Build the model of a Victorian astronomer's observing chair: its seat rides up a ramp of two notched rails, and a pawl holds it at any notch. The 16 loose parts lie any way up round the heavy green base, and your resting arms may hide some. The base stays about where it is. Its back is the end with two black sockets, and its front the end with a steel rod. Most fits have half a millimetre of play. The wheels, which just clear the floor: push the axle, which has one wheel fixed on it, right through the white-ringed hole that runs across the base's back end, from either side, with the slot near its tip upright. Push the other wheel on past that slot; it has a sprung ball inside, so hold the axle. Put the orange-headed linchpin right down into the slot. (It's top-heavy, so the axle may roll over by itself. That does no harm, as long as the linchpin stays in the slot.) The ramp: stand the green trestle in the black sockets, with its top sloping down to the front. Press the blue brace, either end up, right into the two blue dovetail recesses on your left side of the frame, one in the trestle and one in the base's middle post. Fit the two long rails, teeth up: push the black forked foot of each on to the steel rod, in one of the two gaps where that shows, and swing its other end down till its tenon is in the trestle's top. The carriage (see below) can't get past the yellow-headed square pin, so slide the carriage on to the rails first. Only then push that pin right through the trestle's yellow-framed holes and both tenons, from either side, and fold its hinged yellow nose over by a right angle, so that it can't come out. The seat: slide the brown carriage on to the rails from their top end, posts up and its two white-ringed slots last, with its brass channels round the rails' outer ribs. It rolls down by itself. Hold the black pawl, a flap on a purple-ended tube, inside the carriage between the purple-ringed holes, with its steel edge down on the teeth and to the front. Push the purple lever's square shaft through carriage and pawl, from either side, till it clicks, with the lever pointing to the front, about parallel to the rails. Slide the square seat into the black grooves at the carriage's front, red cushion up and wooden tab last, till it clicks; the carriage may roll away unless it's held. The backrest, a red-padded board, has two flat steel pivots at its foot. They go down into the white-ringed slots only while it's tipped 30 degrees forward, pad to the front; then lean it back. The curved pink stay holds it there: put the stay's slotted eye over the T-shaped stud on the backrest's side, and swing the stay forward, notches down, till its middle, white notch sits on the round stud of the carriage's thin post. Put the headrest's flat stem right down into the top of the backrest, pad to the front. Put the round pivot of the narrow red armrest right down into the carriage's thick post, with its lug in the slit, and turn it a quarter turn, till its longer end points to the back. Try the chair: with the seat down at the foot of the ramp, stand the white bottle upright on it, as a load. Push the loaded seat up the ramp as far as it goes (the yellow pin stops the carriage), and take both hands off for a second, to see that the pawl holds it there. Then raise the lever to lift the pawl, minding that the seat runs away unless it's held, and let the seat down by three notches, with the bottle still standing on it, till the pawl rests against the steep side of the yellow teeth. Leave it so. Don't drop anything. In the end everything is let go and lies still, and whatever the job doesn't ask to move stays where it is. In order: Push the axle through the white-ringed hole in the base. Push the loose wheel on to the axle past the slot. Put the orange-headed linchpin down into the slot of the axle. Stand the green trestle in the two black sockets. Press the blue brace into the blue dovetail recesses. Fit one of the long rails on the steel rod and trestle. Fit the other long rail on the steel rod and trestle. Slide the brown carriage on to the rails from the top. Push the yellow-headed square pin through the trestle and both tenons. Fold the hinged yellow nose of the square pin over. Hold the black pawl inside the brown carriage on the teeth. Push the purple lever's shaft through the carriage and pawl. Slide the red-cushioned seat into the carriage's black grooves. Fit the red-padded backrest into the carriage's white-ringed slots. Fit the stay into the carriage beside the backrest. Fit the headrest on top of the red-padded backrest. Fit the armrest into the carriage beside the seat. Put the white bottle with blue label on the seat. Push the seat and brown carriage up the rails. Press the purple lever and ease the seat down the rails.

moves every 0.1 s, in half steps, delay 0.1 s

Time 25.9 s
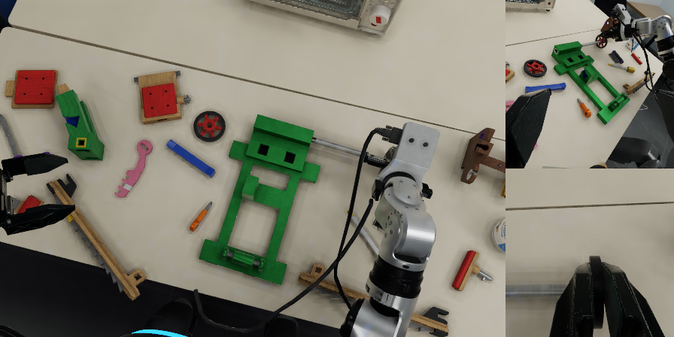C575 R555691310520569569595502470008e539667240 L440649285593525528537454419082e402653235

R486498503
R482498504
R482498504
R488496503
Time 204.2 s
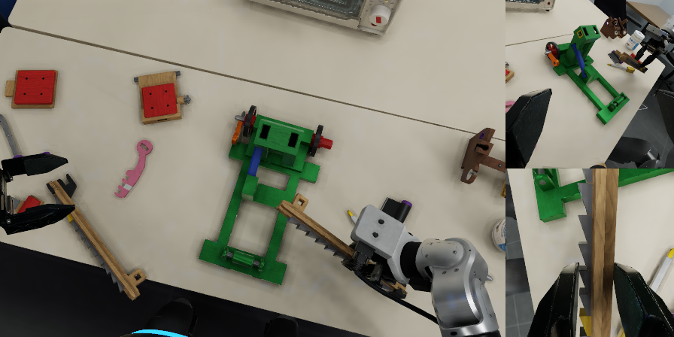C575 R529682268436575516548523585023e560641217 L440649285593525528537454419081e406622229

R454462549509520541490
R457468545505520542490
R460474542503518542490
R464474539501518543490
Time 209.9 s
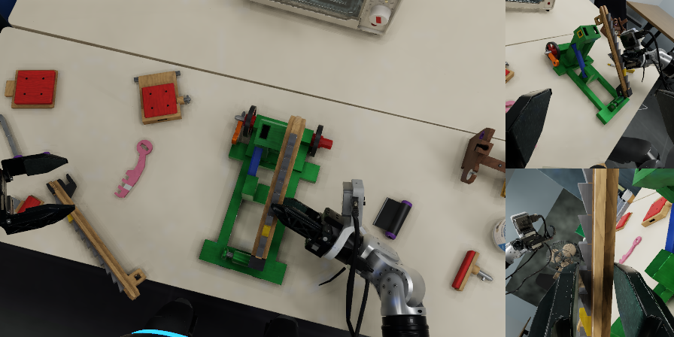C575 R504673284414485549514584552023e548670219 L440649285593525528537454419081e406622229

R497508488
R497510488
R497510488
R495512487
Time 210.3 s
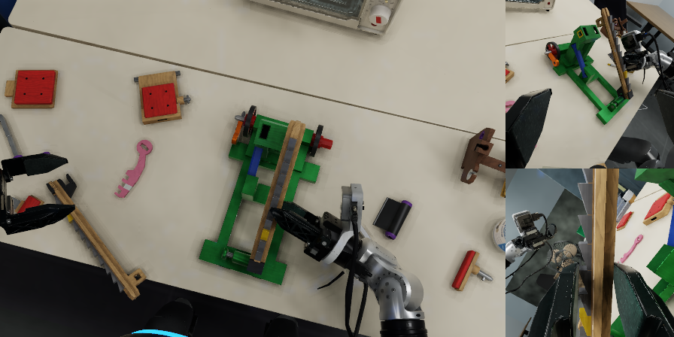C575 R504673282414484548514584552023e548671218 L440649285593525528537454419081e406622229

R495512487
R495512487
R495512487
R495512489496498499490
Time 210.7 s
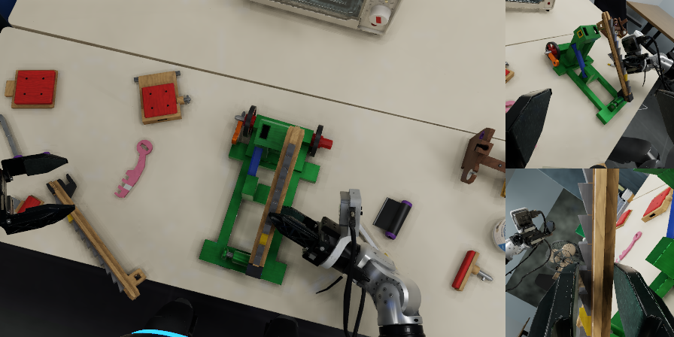C575 R503675281414484549514584552023e548671216 L440649285593525528537454419081e406622229

R496512491
R494512491495498497490
R496510491
R496510491
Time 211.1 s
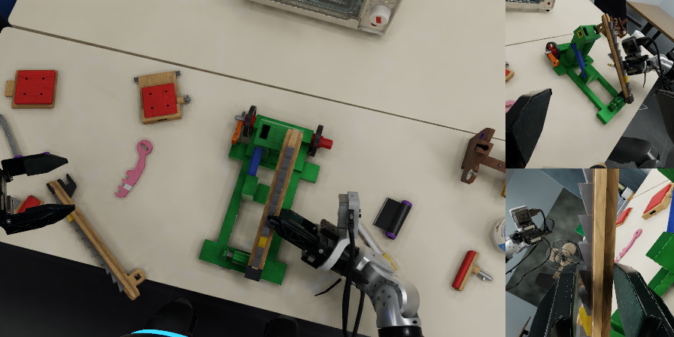C575 R503675280414485549515584552023e548672216 L440649285593525528537454419081e406622229

R496510493
R496510493
R496512493
R496510493
R496510493
R496512493
R496510493
R496512493
R496510493
R496510493
R496510493
R496512493
R496510493
R496510493
R496510493
R500510498494498501490
R500508502490500502490
R501510504488500503490
R500510502490500502490
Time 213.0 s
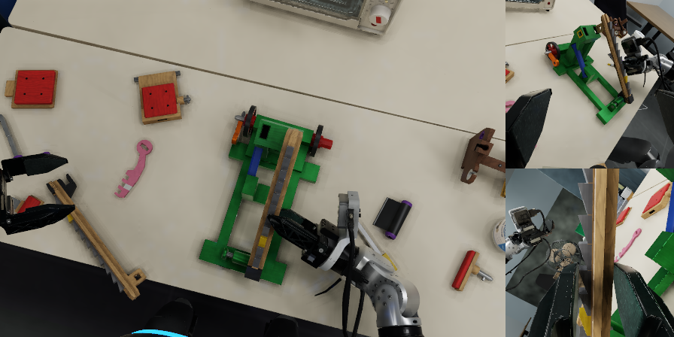C575 R503676281414486550514586549023e548671216 L440649285593525528537454419081e406622229

R501510504488498503490
R501512504486498503490
R501514504484500504490
R501512504486500503490
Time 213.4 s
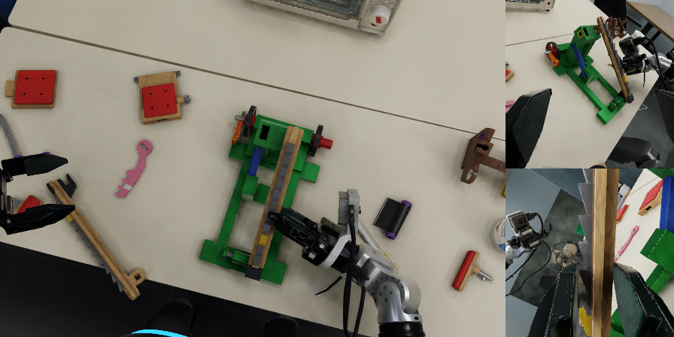C575 R503677282414487550513589544023e548671217 L440649285593525528537454419081e406622229

R501512504488498503490
R500510502490498502490
R500514500492500500490
R502518502491502498490e491510498
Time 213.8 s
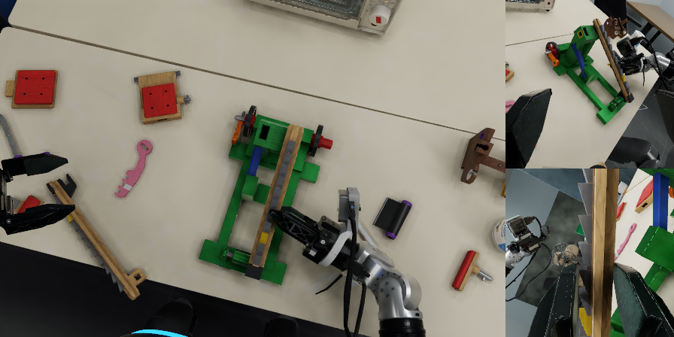C575 R503678283414488550511591540023e547671218 L440649285593525528537454419081e406622229

R502518500493502495490e491510498
R504522499492502494490
R506528499492502492490
R506528499490502492490
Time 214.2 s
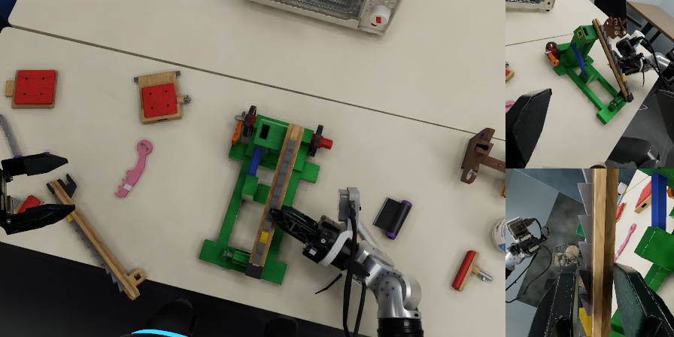C575 R504678283415488551511591540023e547672218 L440649285593525528537454419081e406622229

R504526499490504492490
R503524497490504492490
R503524497492502492490
R503526497492502494490
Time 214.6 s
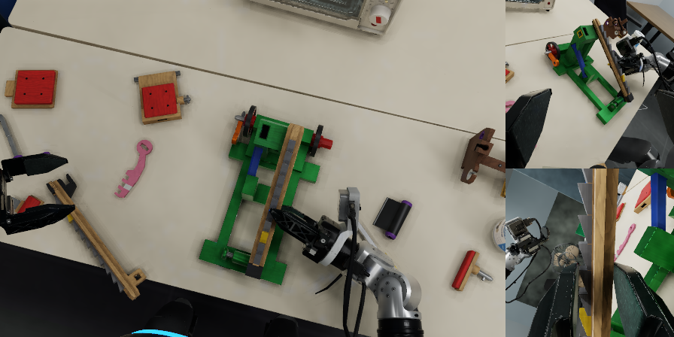C575 R504678283415488551511591540023e547672218 L440649285593525528537454419081e406622229

R505526497492502494490
R503524497490502494490
R503524497490502494490
R504524499490502494490
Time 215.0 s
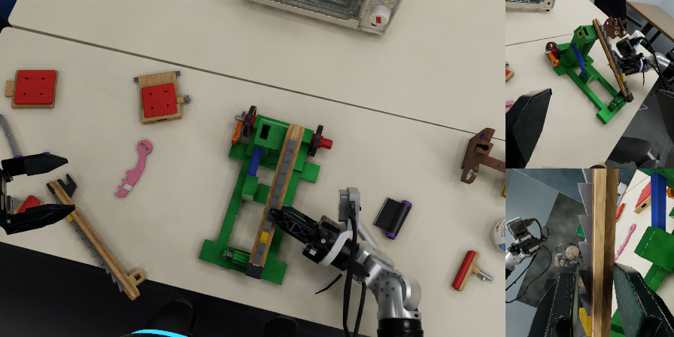C575 R504678283415488551511591540023e547672218 L440649285593525528537454419081e406622229

R502510500498502498490
R500492500503500503490
R500494500502500502514
R500498498500500500512
R500498500500500500509
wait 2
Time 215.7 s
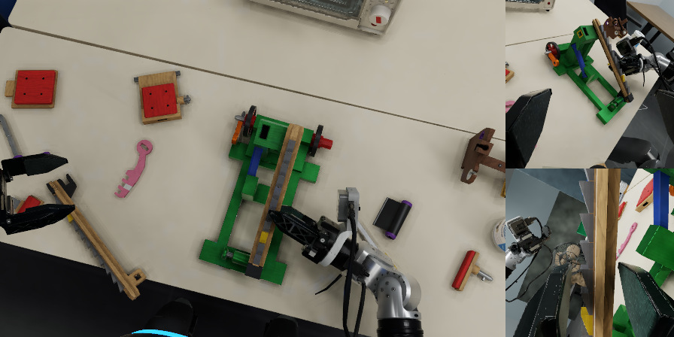C575 R503678282414488550510591540033e547672218 L440649285593525528537454419081e406622229

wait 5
R528500488502502500500 L510512490502514508500
R556498477506504499500 L521524477504526518500
R549500481 L518522480504522518500
R551500482505506493500 L518528478504524518487
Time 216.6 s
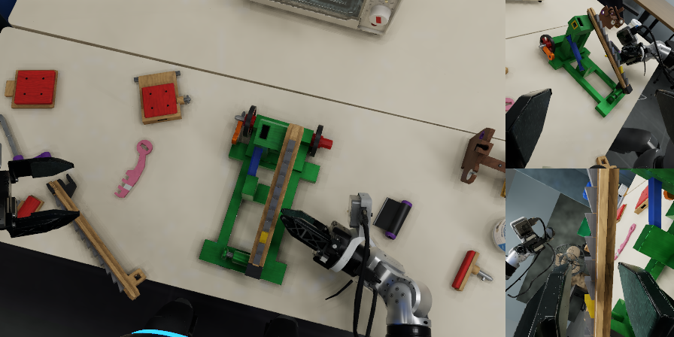C575 R510677280415487551511590541033e549670215 L442651282593531519532457415081e406623230

R563498478506508490500 L517536476502528518487
R557498481506508490500 L514530478502526516493e492518510
R558490483508508488540 L511530477504526518500e494516508
R565484481511512485540 L508540472500528520500
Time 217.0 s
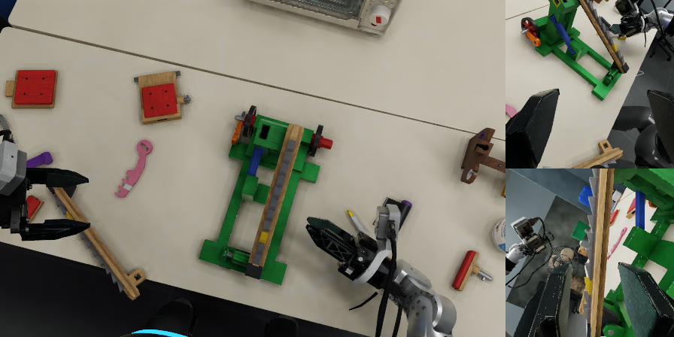C575 R519676277417489554517588544048e552667211 L445655279592539507523463410069e406624231

R558486483509510486533 L504540474498524519500
R556480483511510485514 L505534476502526518500
R563474478510510481505 L505534476504530520500
R555480481508510482500 L506528480505526515500
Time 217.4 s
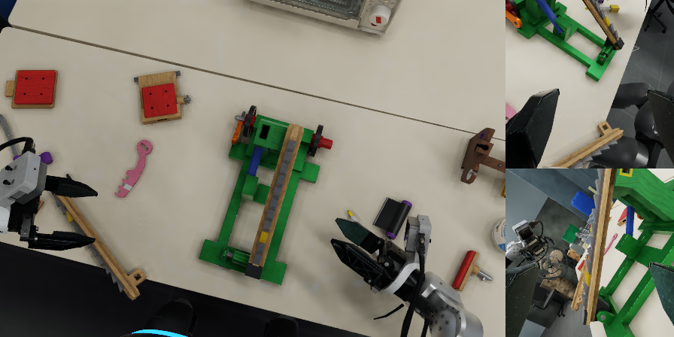C575 R530673273420493559528584547080e555662207 L446662275587549493513465407069e405626233

R553474480510510479500 L503528479506528517500
R558468475511510477500 L501530477506532519500
R548474477508508480500 L502524481505526515500
R546466475510506479500 L498526482508528517500
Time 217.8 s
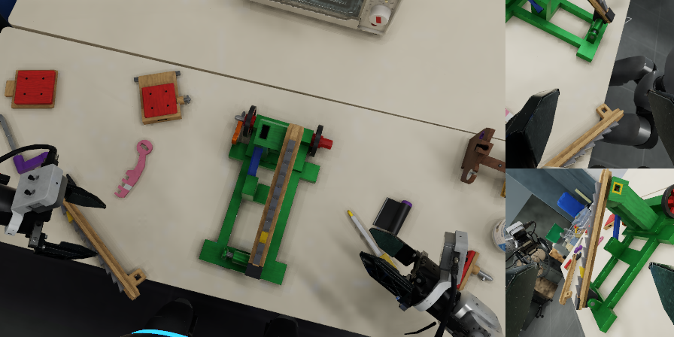C575 R539669269423499563539578549081e557655202 L446667271579558482501468405069e405627235

R551462470511508475500 L498530480509532521500
R540470479507506478500 L497524486506526517500
R536462479509504477500 L495524487508526517500
R541458472508504474500 L493526485508530519500
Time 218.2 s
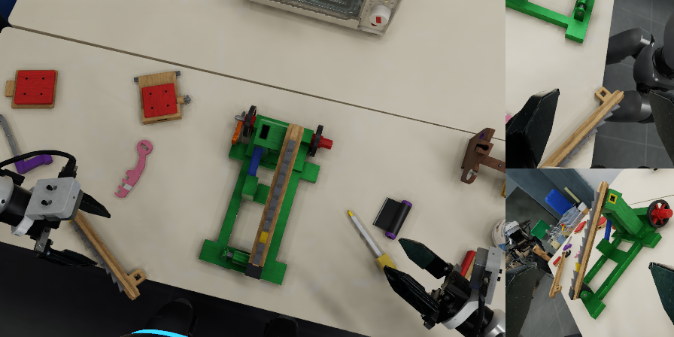C575 R545663265425505566549571551081e558648197 L445671269570566473490471405069e405628237

R545450463509506465500 L490532484512538524500
R543442466511506465500 L487532487512540526500
R536436467510504463500 L484530491514540526500
R530434471510502463500 L483528496516538525500
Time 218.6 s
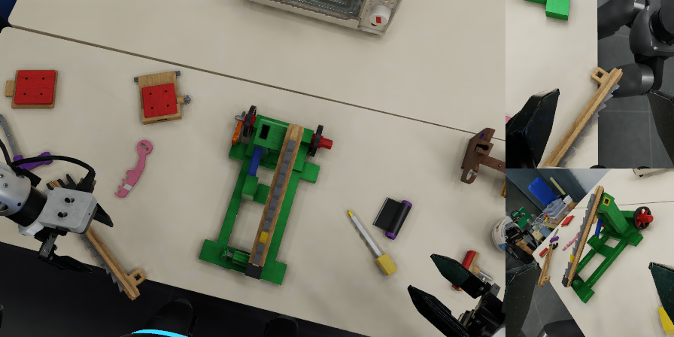C575 R553656258430517569564558551081e558641193 L443677266553577463473474407069e405630240

R521448477507500470500 L484526500518538525500
R515460484505500478500 L482524502518540525500
R508480492501500487500 L481522506518540525500
R505492497498500492500 L480520511518538525500
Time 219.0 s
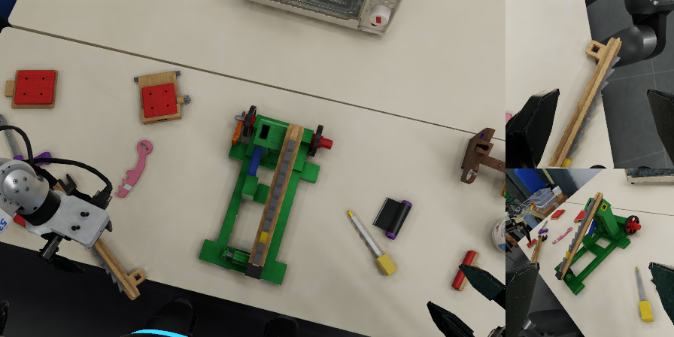C575 R555648255432523570570547553081e557638190 L440682266533586461457477413069e406631242

R504500499 L481516515520538524500
R506502499 L482514518520538526500
R506502499 L482512522522536526500
R506502499 L481510525522536526500
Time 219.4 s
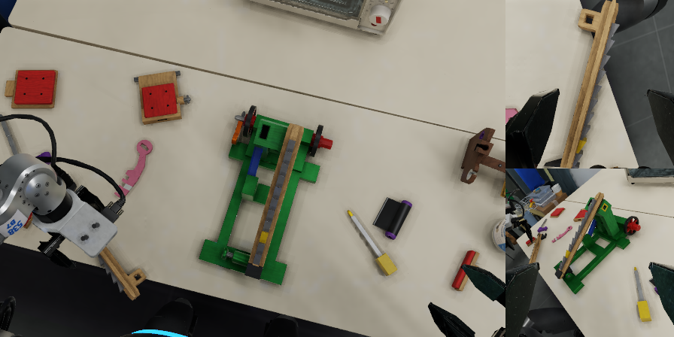C575 R555648255432524569570546554081e557637190 L437685268512593465442478422069e406633245

R506502499 L483506526521532522500
R506504499 L487504525518528518500
R506504499 L491502525516524517500
R506504499 L496500517513518511500
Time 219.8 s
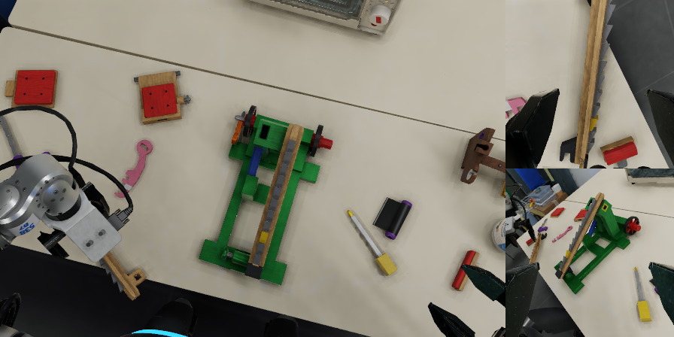C575 R555648255432524569570546554081e557637190 L434686272495596474433478430069e407634247

R506504499 L496498517512516510500
R506504499 L496496519512516510500
R506504499 L497496523515518511500
R506502499 L498496517512514510500
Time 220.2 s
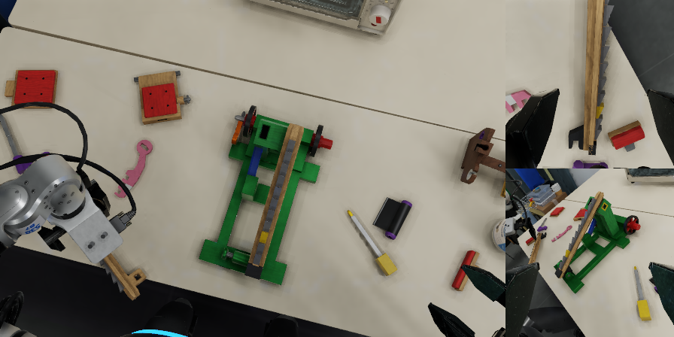C575 R555648255432525569571546553081e557637190 L433686274488597480428477434069e407635248

L500496510510510506500
L502496508505506503500
L504496507
L504496507
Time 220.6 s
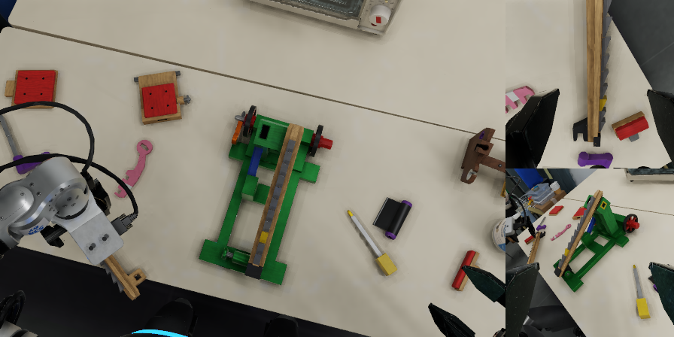C575 R555648254432525569571546553081e557637190 L433687275485597482426477436069e408635249

L503496505
L501496506
L503496505
L503496505
L501496506
L502496508
L504496507
L501496506
L503496505
L503496505
L503496505
L503496505
L501496506
L501498506
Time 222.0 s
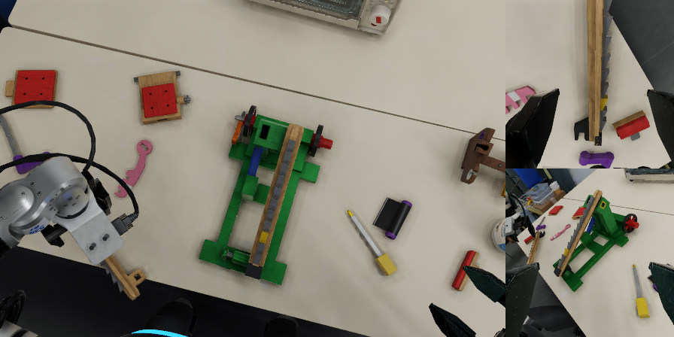C575 R555648254432525569571546553081e557637190 L433686275485597482426477437069e408635249

L501498506
L503498503
L503498503
L503498503
L503498503
L503498503
L503498503
L497520503504502501467
L492540502505502503467
L487550499503502503481
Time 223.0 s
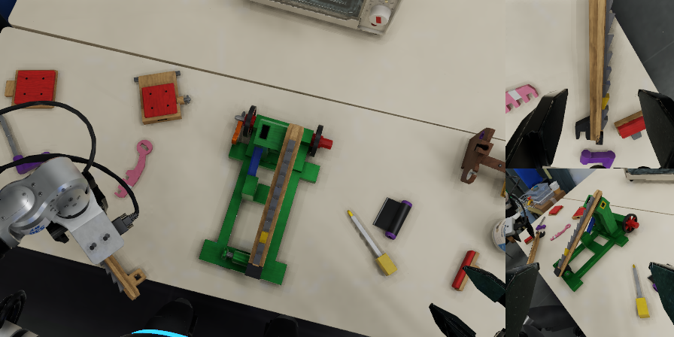C575 R555648254432525569571546553081e557637190 L432689275484597484426478436039e408636249

L489542498
L493534497
L495528497
L495524497
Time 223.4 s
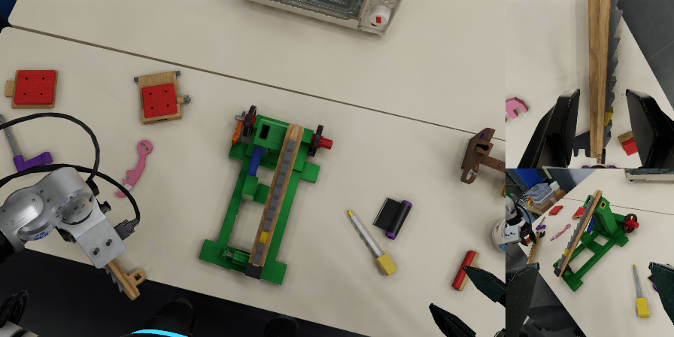C575 R555648254432525569571546553081e557637190 L431696275483597485426478437036e408637249

L495520497
L496518499
L497518497
L497518497
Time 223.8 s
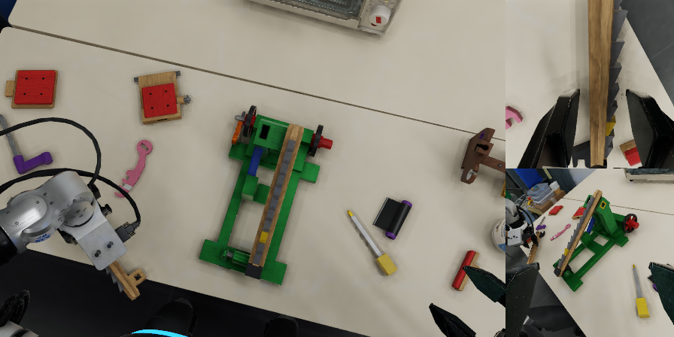C575 R555648254432525569571546553081e557637190 L431699275484598485426478437036e408638249

L495516497
L498510498
L498506498
L500504498
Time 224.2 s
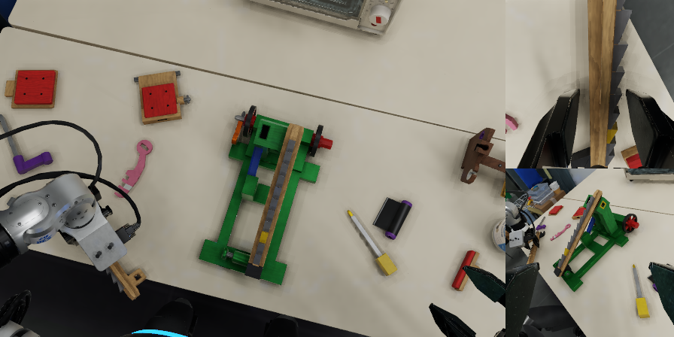C575 R555648254432525569571546553081e557637190 L430700275484598485426478437036e408639249

L500504498
L499504496
L497504497
L498502498
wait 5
L497502497
L497504497498500502500
L497502497
hold
hold
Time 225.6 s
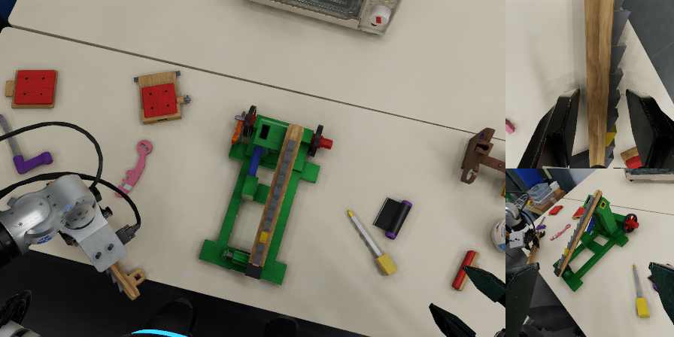C575 R555648254432525569571546553081e557637190 L430701274483597485426477437036e408639250

hold
L500500500500500500464
L498500500500500500464
L500490500500500500477
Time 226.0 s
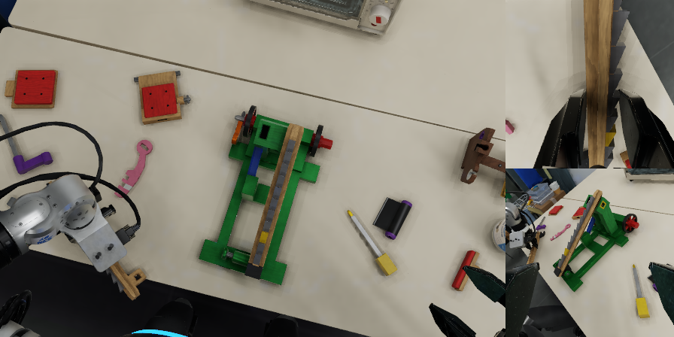C575 R555648254432525569571546553081e557637190 L430701274483597485426477437024e408638249

L500480500500500500477
L502460500500500500477
L506446501
L508460500
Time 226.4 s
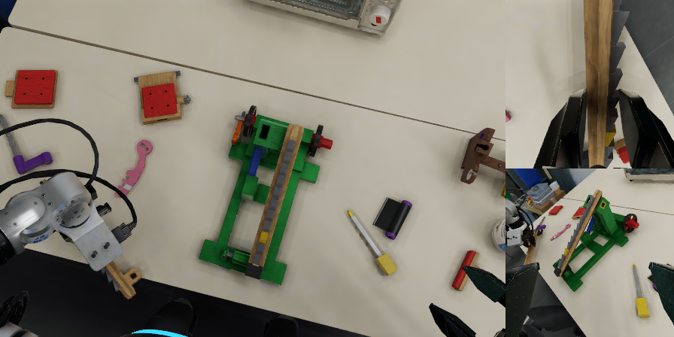C575 R555648254432525569571546553081e557637190 L428695274481597485427475436024e407637249

L508480498
L508494498
L506496501
L507496503
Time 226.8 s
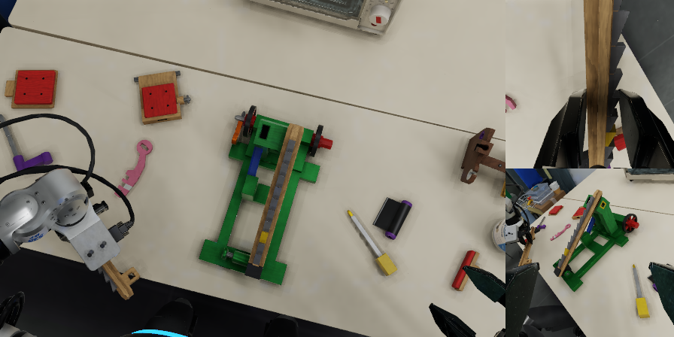C575 R555648254432525569571546553081e557637190 L429693274481597485426476437024e407636248

L507496503
L505496503
L507496503
L507496503
L507496503
L507496503
L507496503
L507496503
L504498501
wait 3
L521494520504488491490
L542490542508474482490
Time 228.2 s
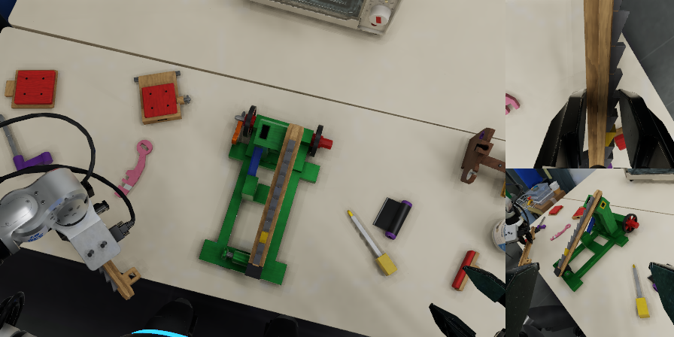C575 R555648254432525569571546553081e557637190 L430693275483597485426477437024e408636249

L557486553508464474490
L559486550508462472490
L560484546504464470490
L561482544501464469490
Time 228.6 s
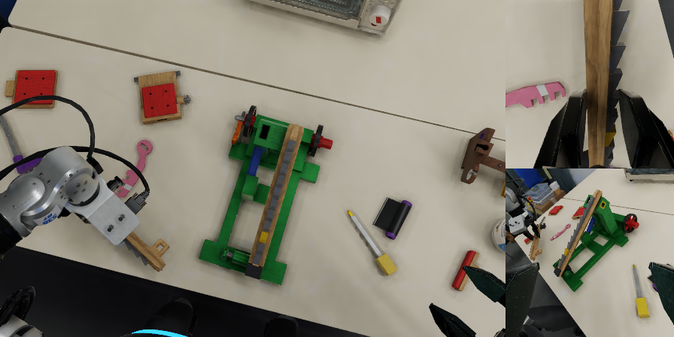C575 R555648254432525569571546553081e557637190 L441691283502599487438491422024e410639254

L563478541499464467490
L562476539497464468490
L561474535495466468490
L558474532493466467490
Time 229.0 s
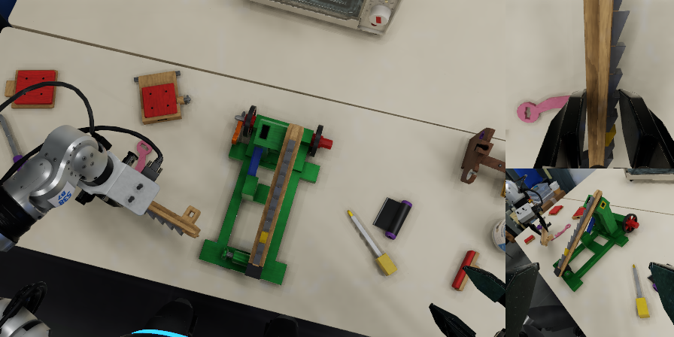C575 R555648254432525569571546553081e557637190 L452687289523596487454499411024e414640258

L558472528489468468490e518496518
L557472524487470468490e518496518
L553476519483472469490
L553480515478472468490
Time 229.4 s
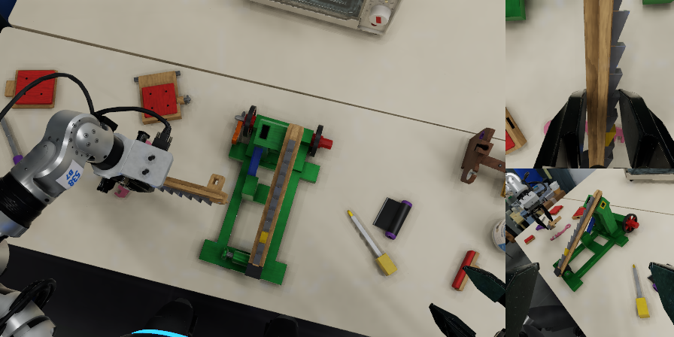C575 R555648254432525569571546553081e557637190 L462683293543589485471498404024e417641261

L553474515478472468490
L552474513478474468490
L550476511476476468490
L547478510475478469490
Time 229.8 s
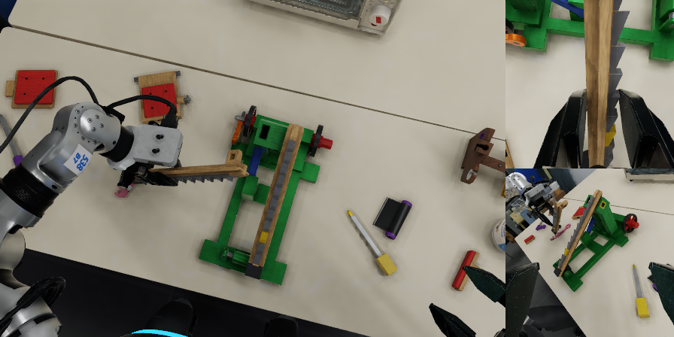C575 R555648254432525569571546553081e557637190 L472680295561577481484489402024e420643264

L544480506471478470490
L544480504471478470490
L542480503469480472490
L542478503469482472490
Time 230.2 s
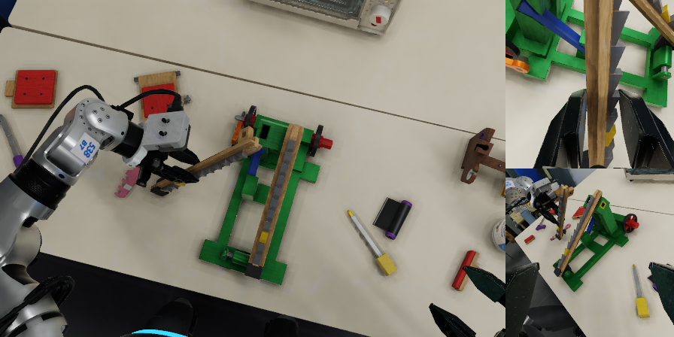C575 R555648254432525569571546553081e557637190 L479678296576561478494473404024e423647266

L539478501467484473490
L539480499465484473490
L536480498463486473490
L536480496463488473490
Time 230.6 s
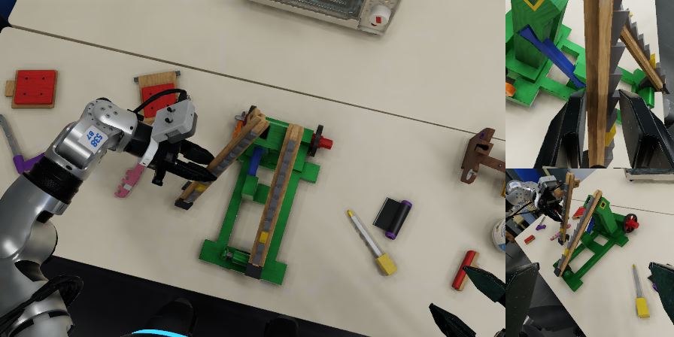C575 R555648254432525569571546553081e557637190 L486676296586543475497453412024e427650267

L534480494464490475490
L532480495464490475490
L531480491462492476490
L530480489462494476490
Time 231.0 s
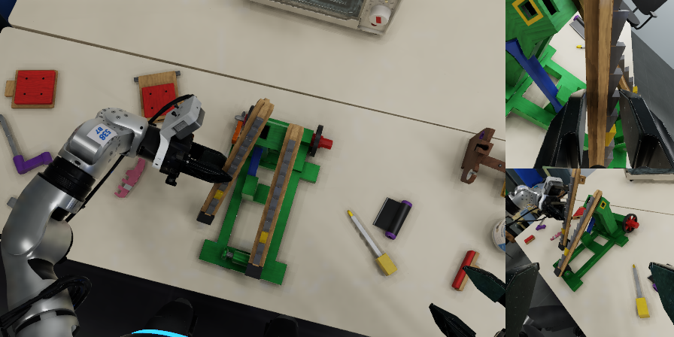C575 R555648254432525569571546553081e557637190 L492674294593524473495435424024e430654268

L529482483460496478490
L525486482462498478490
L517488486474498485490
L510492488485500489490
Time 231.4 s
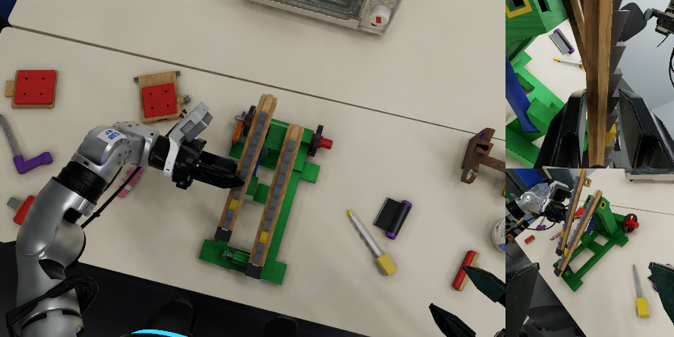C575 R555648254432525569571546553081e557637190 L496673292596508472489421440024e432658267

L505496485492500494490
L504498481494502493490
L506496480494502493490
L504496481494502493490
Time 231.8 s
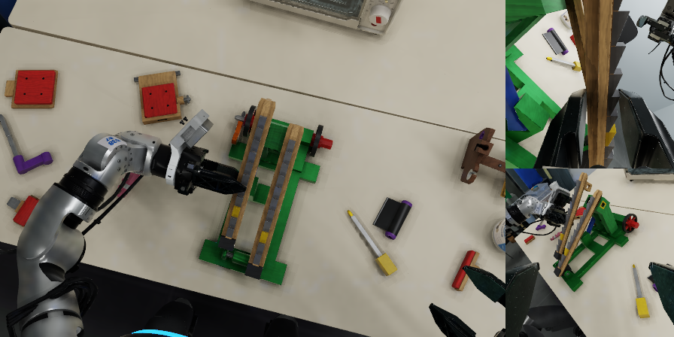C575 R555648254432525569571546553081e557637190 L496674289596504473487418445024e431660266

L504496481494502493490
L503492487497502495490
L505490493
L503492495
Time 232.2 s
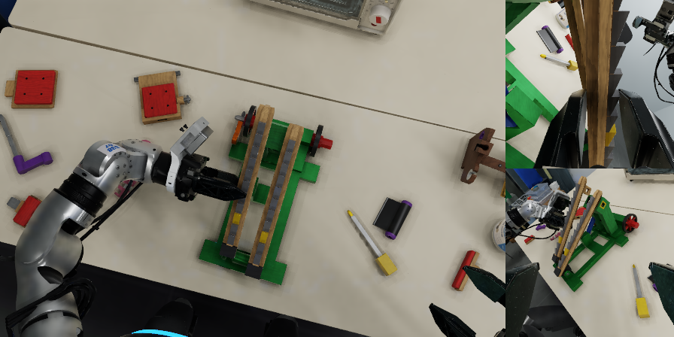C575 R555648254432525569571546553081e557637190 L496675287596501473486416447024e430661265

L503494495
L503494495
L503494495
L503492495
L503492495
L501494496
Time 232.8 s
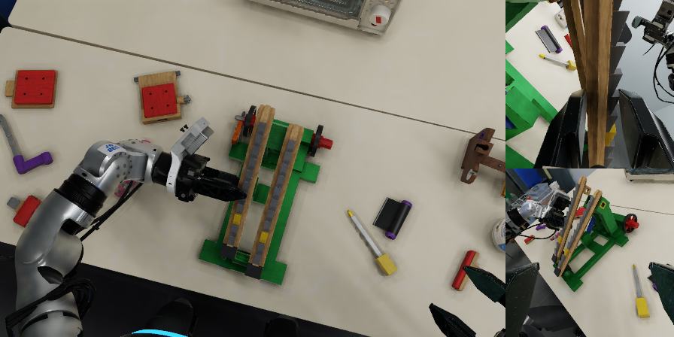C575 R555648254432525569571546553081e557637190 L496674287596501473485417447024e430661265

L502496498
L502496498
L502496498
L502496498
L502496498
L502496498
L502496498
L502496498
L502496498
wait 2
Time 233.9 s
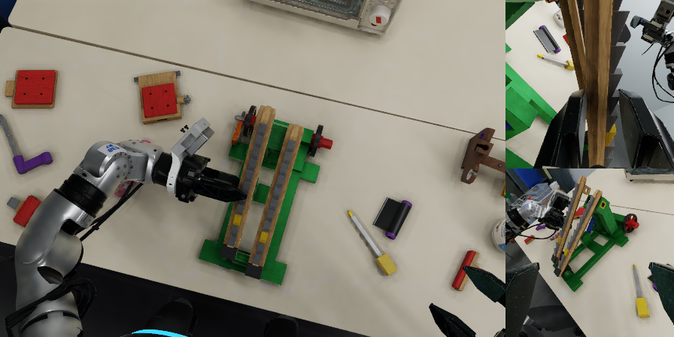C575 R555648254432525569571546553081e557637190 L497674287596500472485417447024e430661265

hold
L500496498
L501496496500502498490
hold
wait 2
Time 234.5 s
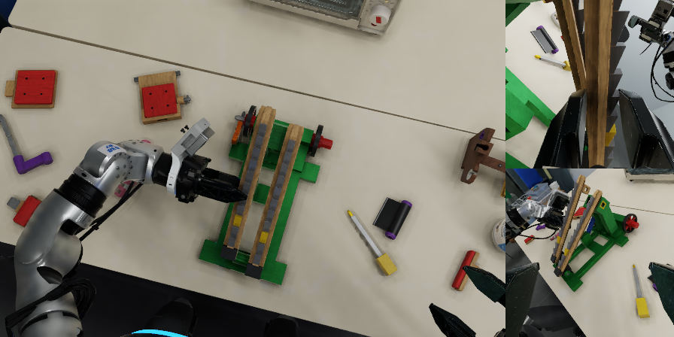C575 R555648254432525569571546553081e557637190 L497673286596499471483417447024e430661265

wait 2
L498502500
L498504498
L497508495
L496510493
L498506492
